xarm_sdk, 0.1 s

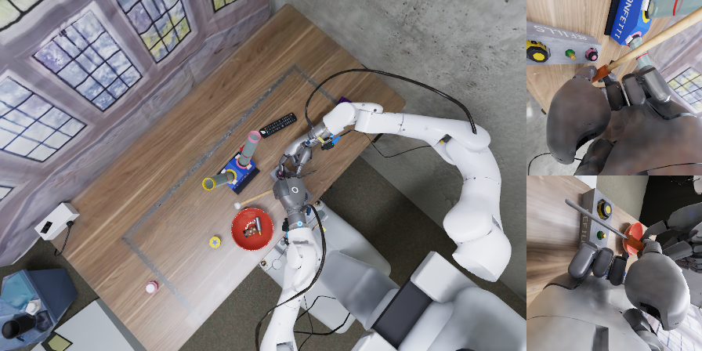R 429 -109 167, -57 75 -34, -63 -13 77, 39, tips -51 -136 237, -47 -186 237, -17 -140 135, 2 -140 134, 18 -144 125. L 424 -81 169, 39 0 -92, 82 -46 34, 15, tips -56 152 225, -56 177 225, -28 144 137, -6 147 132, 11 152 128. Camera 395 82 1123, 11 -13 -98, -74 -68 0
right.set_servo_cartesian([428.8, -108.9, 166.6, 113.8, 32.9, -129.1])
right.set_gripper_position(357)
right.move_thumb(-50.9, -136.0, 237.0)
right.move_index(-47.2, -186.5, 236.7)
right.move_middle(-16.7, -140.0, 135.4)
right.move_ring(2.3, -140.3, 134.4)
right.move_little(17.9, -144.5, 124.9)
left.set_servo_cartesian([423.9, -80.7, 168.6, 159.6, -10.5, 64.5])
left.set_gripper_position(134)
left.move_thumb(-56.1, 151.9, 225.2)
left.move_index(-56.2, 177.4, 225.2)
left.move_middle(-27.5, 143.7, 136.6)
left.move_ring(-6.1, 147.5, 132.2)
left.move_little(11.2, 151.9, 127.9)

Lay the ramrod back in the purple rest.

right.set_servo_cartesian([424.3, -102.6, 164.8, 113.8, 33.0, -129.1])
right.set_gripper_position(383)
right.move_thumb(-50.8, -136.2, 237.0)
right.move_index(-47.0, -186.2, 236.7)
right.move_ring(2.3, -140.3, 134.5)
left.set_servo_cartesian([423.9, -80.6, 168.5, 159.6, -10.4, 64.5])
left.set_gripper_position(0)
left.move_thumb(-56.2, 151.6, 225.3)
left.move_index(-56.0, 176.7, 225.0)
left.move_little(11.2, 151.8, 127.9)
